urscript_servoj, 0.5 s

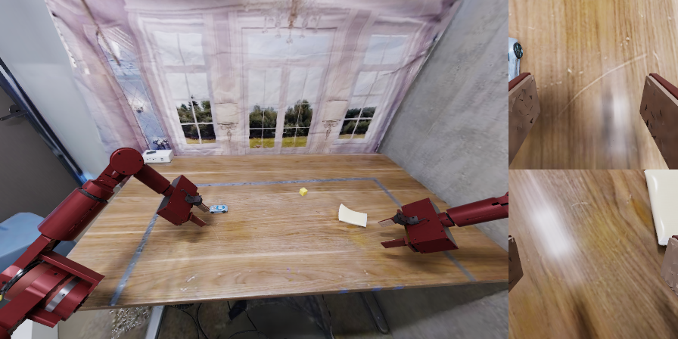R joints 32 32 -28 -76 134 53 -66, 589 -431 86, 24 52 -82, 91 -42 0, 74. L joints -1 86 -53 -61 -69 94 45, 646 166 78, 2 -58 -81, -100 -4 0, 53. Base. Camera 266 -2 569, 80 -1 -60, 1 -100 3
servoj([0.5569, 0.5635, -0.4831, -1.3234, 2.3326, 0.9201, -1.1546]) # right
rq_move(0) # right
servoj([-0.0161, 1.5087, -0.9186, -1.0708, -1.1986, 1.6355, 0.7937]) # left
rq_move(72) # left
set_base([0.000, 0.000, 0.0000])

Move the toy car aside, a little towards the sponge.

rq_move(76) # left
set_base([0.024, 0.005, -0.0056])
